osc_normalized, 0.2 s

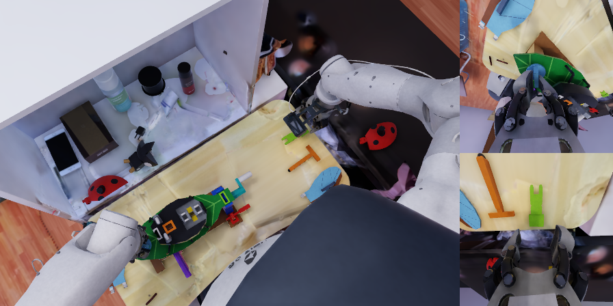R 361 -414 40, 0 23 -97, 100 -5 -1, 61. L 317 192 135, 1 -2 -100, 64 -77 2, 8. Camera 131 39 1150, 25 -17 -95, -57 -82 0

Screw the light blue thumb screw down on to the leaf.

[0.000, 0.000, 0.000, 0.000, 0.000, 0.000, 0.02, -0.001, 0.004, -0.001, 0.007, -0.005, -0.611, 1.00]
